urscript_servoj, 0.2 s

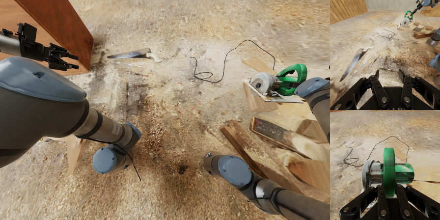R joints -126 -90 -115 -35 112 -32, 435 -672 269, 60 1 -80, 2 -100 0, 30. L joints -32 -96 -84 -119 55 134, 465 501 356, 28 -65 -71, -92 -39 0, 65. Camera 68 5 765, 35 4 -93, 6 -100 -2
servoj([-2.2066, -1.5643, -2.0029, -0.6136, 1.9473, -0.5577]) # right
rq_move(166) # right
servoj([-0.5594, -1.6736, -1.4728, -2.0821, 0.9541, 2.3445]) # left
rq_move(66) # left

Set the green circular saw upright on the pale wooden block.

servoj([-2.2252, -1.5561, -2.0395, -0.5850, 1.9586, -0.5757]) # right
rq_move(254) # right
rq_move(64) # left
